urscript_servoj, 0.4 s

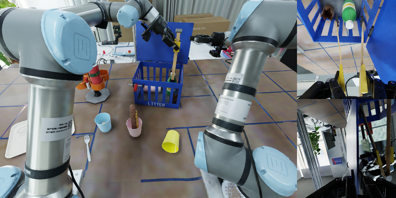R joints 61 -51 62 -8 -21 8, 675 -305 331, 15 99 2, -97 14 20, 13. L joints -112 -125 -60 -75 46 256, 592 -210 324, -15 -69 -70, 98 -22 0, 50. Camera -144 -25 651, 73 -3 -68, -6 -100 -2
servoj([1.0651, -0.8897, 1.0762, -0.1414, -0.3699, 0.1316]) # right
rq_move(215) # right
servoj([-1.9598, -2.1860, -1.0439, -1.3030, 0.8049, 4.4666]) # left
rq_move(102) # left

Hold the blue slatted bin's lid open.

rq_move(216) # right
servoj([-1.9602, -2.1917, -1.0820, -1.2617, 0.8033, 4.4674]) # left
rq_move(104) # left
